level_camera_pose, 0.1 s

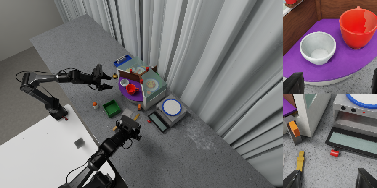R -34 859 347, 44 59 68, 84 0 -54, 49. L -203 868 641, 83 53 16, 19 1 -98, 66. Camera 1065, 0 84 54, 100 0 0
R491715337544559568584500446049 L449717410583553516519501402066

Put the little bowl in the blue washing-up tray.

R491715337544559568584500446050 L454720414582555518521501402075
